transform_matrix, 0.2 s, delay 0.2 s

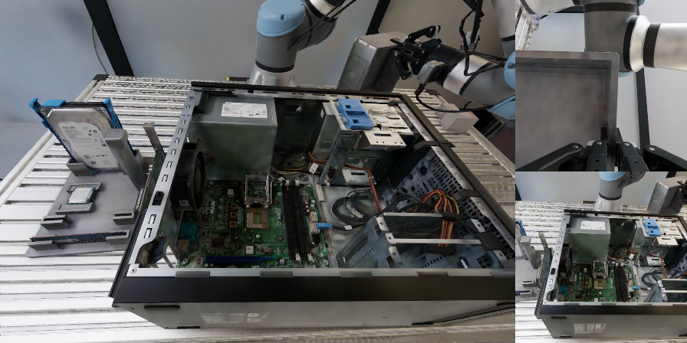R 319 -29 180, -41 91 -1, -1 1 100, 9. Camera -107 -668 385, 9 65 -75, 100 -5 7
matrix: -0.912 -0.006 -0.410 0.319 -0.410 0.011 0.912 -0.029 -0.001 1.000 -0.012 0.180; gripper: 0.009

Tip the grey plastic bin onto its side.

matrix: -0.912 -0.007 -0.410 0.319 -0.410 0.012 0.912 -0.029 -0.002 1.000 -0.014 0.179; gripper: 0.028
